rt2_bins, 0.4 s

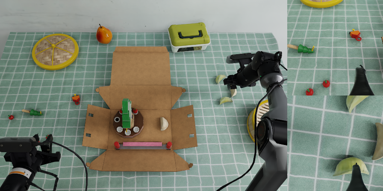R 452 -375 92, 19 2 -98, 14 -99 1, 46. L 200 298 204, 85 0 -52, 0 -100 0, 35. Camera 0 -3 851, 47 0 -88, 0 -100 0

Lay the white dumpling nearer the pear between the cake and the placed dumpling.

0 130 119 128 127 126 129 135 128 128 128 128 128 128 163
